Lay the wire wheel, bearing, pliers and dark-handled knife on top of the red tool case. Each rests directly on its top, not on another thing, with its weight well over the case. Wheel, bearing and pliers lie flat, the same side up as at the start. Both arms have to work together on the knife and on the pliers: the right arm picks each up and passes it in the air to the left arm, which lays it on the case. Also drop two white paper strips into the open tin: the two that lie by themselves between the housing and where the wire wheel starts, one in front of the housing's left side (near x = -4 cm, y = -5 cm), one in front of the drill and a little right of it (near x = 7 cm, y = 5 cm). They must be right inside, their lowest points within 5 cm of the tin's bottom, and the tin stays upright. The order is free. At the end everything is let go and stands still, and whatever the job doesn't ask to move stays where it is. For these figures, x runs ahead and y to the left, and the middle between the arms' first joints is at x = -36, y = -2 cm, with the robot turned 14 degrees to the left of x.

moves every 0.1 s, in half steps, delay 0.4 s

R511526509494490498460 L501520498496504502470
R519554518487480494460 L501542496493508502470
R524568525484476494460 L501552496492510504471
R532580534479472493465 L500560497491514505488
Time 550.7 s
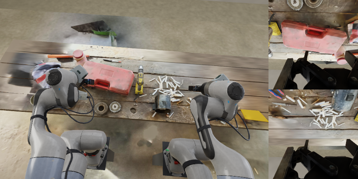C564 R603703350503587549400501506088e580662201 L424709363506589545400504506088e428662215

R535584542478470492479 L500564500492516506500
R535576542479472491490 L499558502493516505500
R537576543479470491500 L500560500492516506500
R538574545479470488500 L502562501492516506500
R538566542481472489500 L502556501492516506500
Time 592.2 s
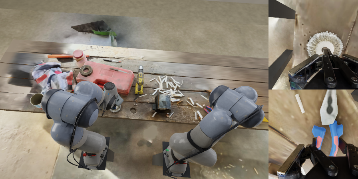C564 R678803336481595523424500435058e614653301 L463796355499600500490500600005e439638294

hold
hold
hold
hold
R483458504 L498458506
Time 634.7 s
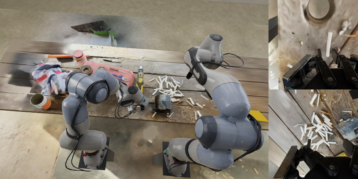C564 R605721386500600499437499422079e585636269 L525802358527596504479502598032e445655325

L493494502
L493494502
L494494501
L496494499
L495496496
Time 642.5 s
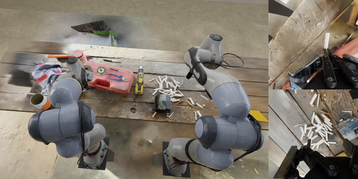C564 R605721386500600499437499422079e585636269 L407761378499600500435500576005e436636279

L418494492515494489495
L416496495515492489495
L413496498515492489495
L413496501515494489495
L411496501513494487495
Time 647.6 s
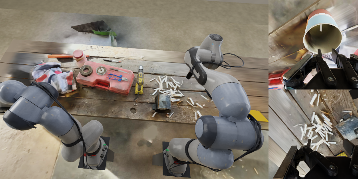C564 R605721386500600499437499422079e585636269 L311765365521593531417500556032e395649301

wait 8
L529492503495498503500
L556486508489496507500
L583478509484494510500
L603472507480492512500
L614468501480492515500
L613468495480490515500
L613472490481490513500
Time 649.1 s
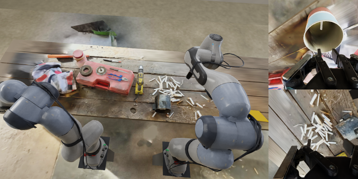C564 R605721386500600499437499422079e585636269 L317765368520594528417501556032e399647300

L611476491483490514500
L609480494483490514500
L609484497483490514500
L608486498486490514500
L607488500486492514500
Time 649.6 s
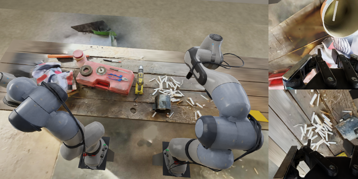C564 R605721386500600499437499422079e585636269 L333761370515597519415502553032e409642296

L605490499486492514500
L605492499487492515500
L601492501489492514500
L601492501489492514500
L599492499489492514500
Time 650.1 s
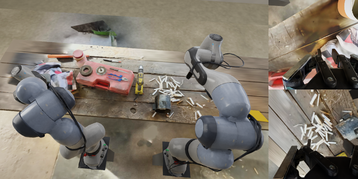C564 R605721386500600499437499422079e585636269 L353760373510599509413504550032e418638290

L598492498487492515500
L599492499487492515500
L599490496487492515500
L599490496487492515500
L597490492487492515500
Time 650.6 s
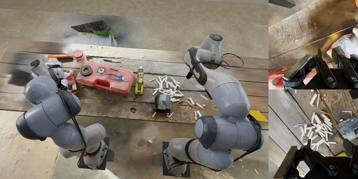C564 R605721386500600499437499422079e585636269 L371760376506600502411505546032e423637287

L596490491489492514500
L594492490490492515500
L591492487490492515500
L591494484490492515500
L591494482490492515500
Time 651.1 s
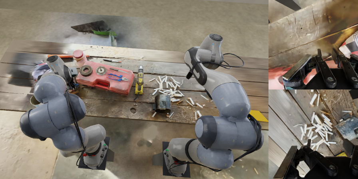C564 R605721386500600499437499422079e585636269 L390760378503600494409505542032e427636286

L588496479492492516500
L587496476493492515500
L586496475494494516500
L585498472496494515500
L587498471496492515500
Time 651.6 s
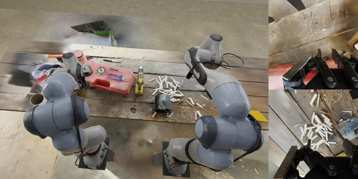C564 R605721386500600499437499422079e585636269 L409761378501599486408506538032e431636286

L586500468497492513500
L586500465498492512500
L587502463500492510500
L589502462500490510500
L590502458501490508500
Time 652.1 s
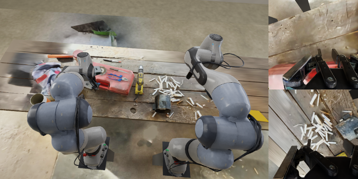C564 R605721386500600499437499422079e585636269 L427762376498598481407505535032e433636286

L590502455501490508500
L588504453504490508500
L585504451504490508500
L582506448504490508500
L579506449506490508500
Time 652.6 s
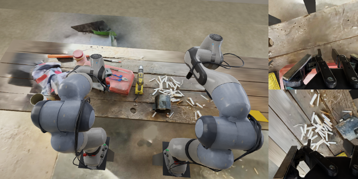C564 R605721386500600499437499422079e585636269 L445764372496597478405504532032e436636285

L577508447508490506500
L577510447508490506500
L575512448511490506500
L575512448511492506500
L573514446511492506500
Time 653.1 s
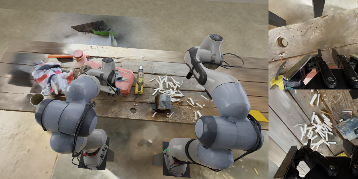C564 R605721386500600499437499422079e585636269 L463767364496597476404504529032e439636284

L570514447512492505500
L570514447513490506500
L570514447513490506500
L570514447513490506500
L572514448512490505500
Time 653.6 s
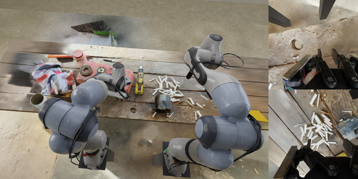C564 R605721386500600499437499422079e585636269 L479770355497597476404504526032e441636282

L571516449512490505500
L572518451510492503500
L575524453514494502500
L578530456517494498500
L581536456518496497500
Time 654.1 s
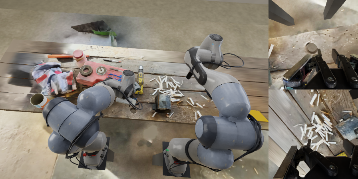C564 R605721386500600499437499422079e585636269 L494772346497598479403502523032e443637280

L580540457521498497500
L580542463525502495500
L578544466528506495500
L578548471533510491500
L580550473537512489500
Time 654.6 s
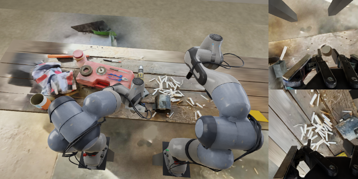C564 R605721386500600499437499422079e585636269 L512776337500599488403502522032e446637281

L570546475533512488500
L566542474529512487500
L554536475521510487500
L556532479521512487500
L550524484519510487500
